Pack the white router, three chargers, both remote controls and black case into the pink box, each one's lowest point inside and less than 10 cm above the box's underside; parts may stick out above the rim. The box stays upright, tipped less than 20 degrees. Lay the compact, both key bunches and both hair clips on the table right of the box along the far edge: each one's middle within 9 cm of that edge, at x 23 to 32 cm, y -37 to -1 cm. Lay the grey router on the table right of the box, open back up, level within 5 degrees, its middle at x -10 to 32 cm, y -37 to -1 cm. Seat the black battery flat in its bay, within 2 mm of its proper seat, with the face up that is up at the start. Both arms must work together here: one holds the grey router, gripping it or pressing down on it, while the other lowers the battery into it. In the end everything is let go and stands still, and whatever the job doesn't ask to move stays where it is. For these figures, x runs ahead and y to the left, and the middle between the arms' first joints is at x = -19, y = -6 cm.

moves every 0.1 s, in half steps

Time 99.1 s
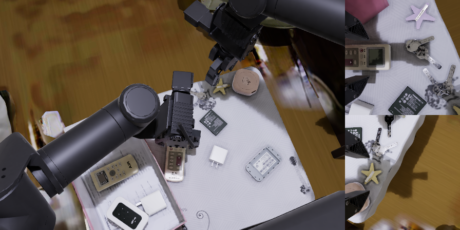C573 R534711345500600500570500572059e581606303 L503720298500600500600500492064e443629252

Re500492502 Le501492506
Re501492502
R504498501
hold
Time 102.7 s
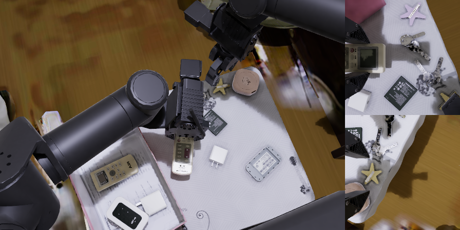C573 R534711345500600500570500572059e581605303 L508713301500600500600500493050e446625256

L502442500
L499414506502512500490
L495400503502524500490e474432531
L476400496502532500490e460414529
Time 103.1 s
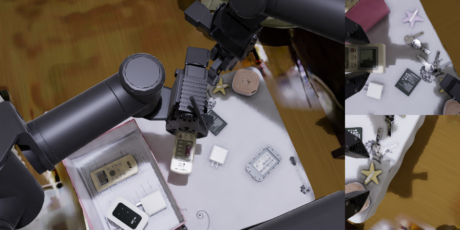C573 R534711345500600500570500572059e581605303 L508696300501600498598499482050e441617259

L451408490503538503490
L434440482503534503490
L433466478502528500490
L438482475500524500490e451446488
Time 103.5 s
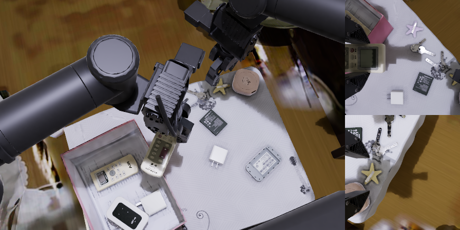C573 R534711345500600500570500572059e581605303 L498685296500600499592499462050e432607259

L438488475502524500490e456448487
L428492474503526505490
L429500471500524502490
L437510470500526500490
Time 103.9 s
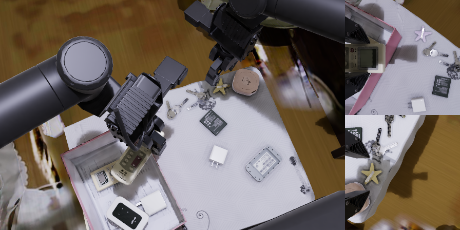C573 R534711345500600500570500572059e581605303 L483684290500600500583500444050e423600254

L437520472500526500490
L443524470500524500490
L458540478500524500490e481516475
L470556480498526500490e491526479
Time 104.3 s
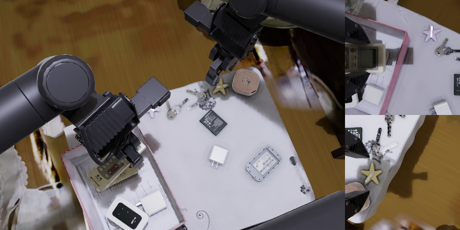C573 R534711345500600500570500572059e581605303 L473691285500600500571500429050e419604248

L474558481498526500490
L485564484498524500490
L500568490499524498490e502522490
L504568491499526498490e501496504
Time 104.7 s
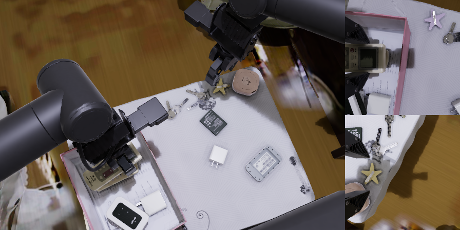C573 R534711345500600500570500572059e581605303 L470704284501600500557499418050e419610246

L499568494500522502490
L495570495499520504490
L499558494500514502490
L495546495500506502490
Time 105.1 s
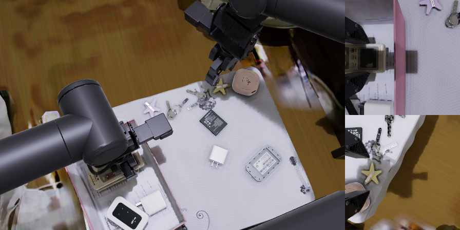C573 R534711345500600500570500572059e581605303 L470716283500600500547500412050e420610247

L496542499e510496511
L499528496498500500514e507490512
L492508500500500502513
L495498505501500502511
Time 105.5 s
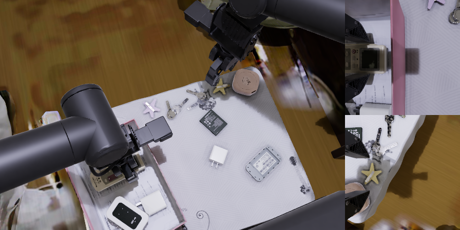C573 R534711345500600500570500572059e581605303 L470720283500600500547500412059e421609249

L498500501502500500505
L498488500
L498476501e494476507
L499458504e493466511
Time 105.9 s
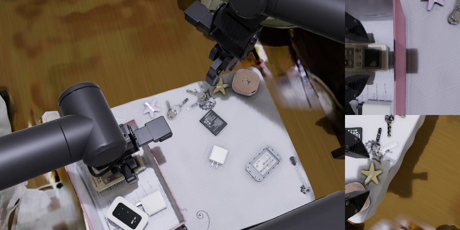C573 R534711345500600500570500572059e581605303 L470717282501600500547499412061e420607249

L496446507
L497434505
L501424506
L531420509504490499500
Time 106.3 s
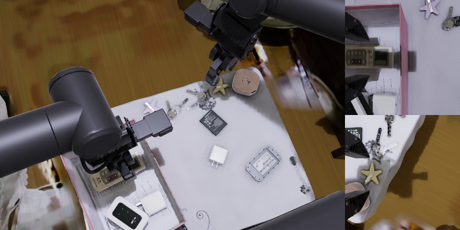C573 R534711345500600500570500572059e581605303 L471704282500600500548500412061e419601250

L558420514507480496500e515476522
L577452514506478493500e526480531
L565480520507478498500
L564496509505480497500
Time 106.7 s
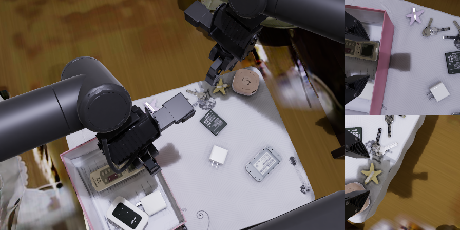C573 R534711345500600500570500572059e581605303 L485695285503600504561501421061e423599255

L566506508505480497500
L569516504503480497500
L569520502503480497500
L567526504503480497500
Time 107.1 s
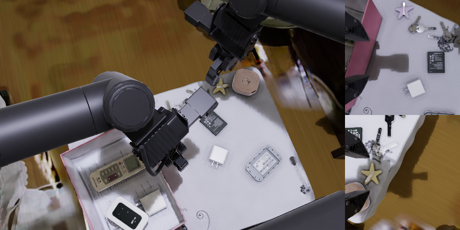C573 R534711345500600500570500572059e581605303 L498696287505600508571502430061e429602258

L565534501503480497500
L564536501503480497500
L562542498503480495494
L560546500503480495494
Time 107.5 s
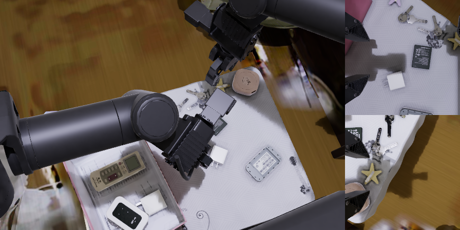C573 R534711345500600500570500572059e581605303 L511703288507599513581502441061e436610260

L556548497503480497500
L554544499503482497500
L548540497503484497500
L537534499502486499500e530546485
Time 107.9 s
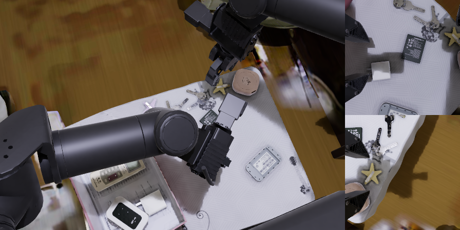C573 R534711345500600500570500572059e581605303 L522711289508598517588501453057e443618259

L530528497500490500500e526542486
L523518497500492498500
L518514500500494498500
L514512501500494498500
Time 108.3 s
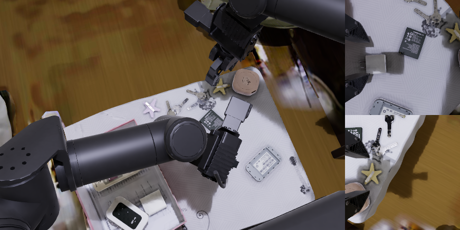C573 R534711345500600500570500572059e581605303 L527715289508598518591500458056e448625257

L514512501
L512510501500496500500
L512510501502494500500
L513512499e512522486
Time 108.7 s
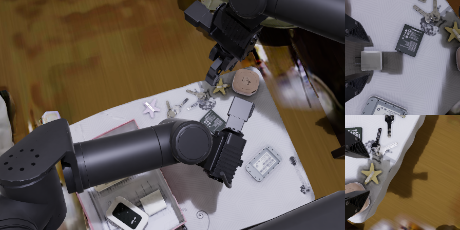C573 R534711345500600500570500572059e581605303 L529717290507598519592500461056e450626256

L511512497500496500500e512522486
L507506498
hold
hold
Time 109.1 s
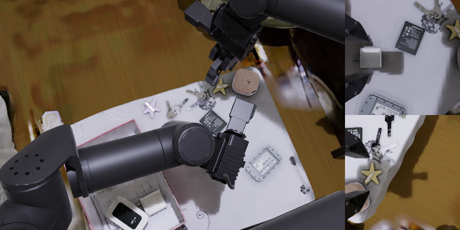C573 R534711345500600500570500572059e581605303 L531718289507598519593500463056e451629255

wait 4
L502514500
L503528503
L504532501
L501530502
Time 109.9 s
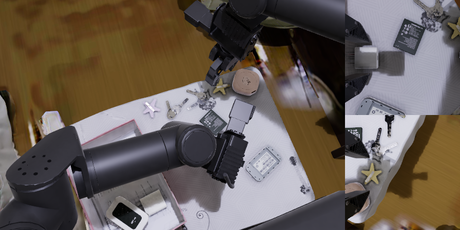C573 R534711345500600500570500572059e581605303 L531723290507598519593500463056e453630255

L500522502e507514489
L500516500e505514489
L501508496499498498486
L500502498500498498486
